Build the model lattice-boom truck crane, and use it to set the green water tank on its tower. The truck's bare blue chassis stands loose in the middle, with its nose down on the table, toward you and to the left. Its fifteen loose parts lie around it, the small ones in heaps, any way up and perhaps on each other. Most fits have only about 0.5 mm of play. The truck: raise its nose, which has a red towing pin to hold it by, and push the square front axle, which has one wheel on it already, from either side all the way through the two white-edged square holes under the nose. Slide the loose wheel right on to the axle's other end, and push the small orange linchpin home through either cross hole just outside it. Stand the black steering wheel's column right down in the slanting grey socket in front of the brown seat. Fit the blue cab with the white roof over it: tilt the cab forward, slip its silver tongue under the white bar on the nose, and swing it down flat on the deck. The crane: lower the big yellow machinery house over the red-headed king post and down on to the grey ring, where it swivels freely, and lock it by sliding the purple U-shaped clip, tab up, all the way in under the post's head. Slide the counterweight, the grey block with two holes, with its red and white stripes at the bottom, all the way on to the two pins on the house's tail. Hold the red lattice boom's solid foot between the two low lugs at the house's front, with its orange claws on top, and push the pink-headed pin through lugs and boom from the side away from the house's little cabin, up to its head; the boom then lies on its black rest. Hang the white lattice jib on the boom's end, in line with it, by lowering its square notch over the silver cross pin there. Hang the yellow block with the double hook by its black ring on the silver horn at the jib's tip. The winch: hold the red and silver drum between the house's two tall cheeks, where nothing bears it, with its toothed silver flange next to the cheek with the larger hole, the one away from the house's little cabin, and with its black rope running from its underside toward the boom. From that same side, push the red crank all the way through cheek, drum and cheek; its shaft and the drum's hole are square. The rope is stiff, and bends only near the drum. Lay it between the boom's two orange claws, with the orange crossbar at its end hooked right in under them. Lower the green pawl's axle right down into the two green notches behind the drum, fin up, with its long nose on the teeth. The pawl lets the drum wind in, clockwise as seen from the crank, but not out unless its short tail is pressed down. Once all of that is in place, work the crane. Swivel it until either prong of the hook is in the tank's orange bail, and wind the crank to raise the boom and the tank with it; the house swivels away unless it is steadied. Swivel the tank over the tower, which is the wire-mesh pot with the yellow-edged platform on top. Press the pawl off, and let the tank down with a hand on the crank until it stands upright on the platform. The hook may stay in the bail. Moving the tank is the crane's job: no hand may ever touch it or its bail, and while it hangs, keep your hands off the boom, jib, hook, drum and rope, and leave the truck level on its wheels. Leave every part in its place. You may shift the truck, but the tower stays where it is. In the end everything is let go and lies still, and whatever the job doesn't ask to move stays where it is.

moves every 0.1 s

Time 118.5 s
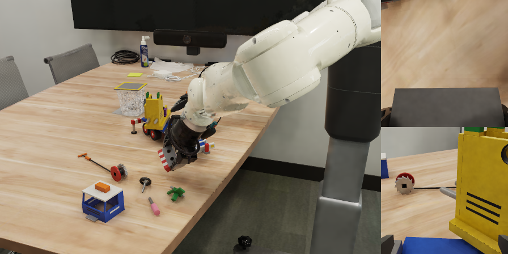C523 R490608538425526440437499578069e603549598 L483621487459585534539550423062e536534398

R498499494 L483491524518487482490e498511507
R500499497 L483491524517486481490
L483490525516486481490
L484492524515486480490
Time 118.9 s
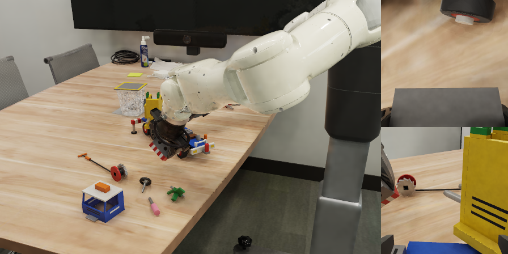C523 R490608536425526439437500578069e602549598 L479618496474584547564551444062e534538401

L484492524513486478490
L484492524512487477490
L484491524511487477490
L483491524510487476490
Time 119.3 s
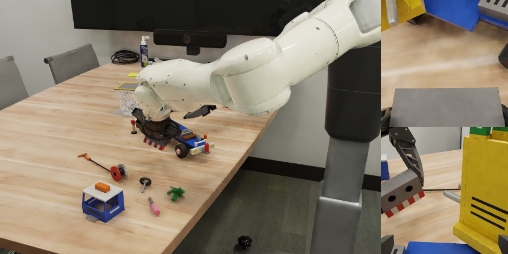C523 R490608537425526439437500578069e602549598 L474615507495580560591529469062e529542412

L484491524509487476490
L484491523509488476490
L488493519506491483490
L490495516504493490490
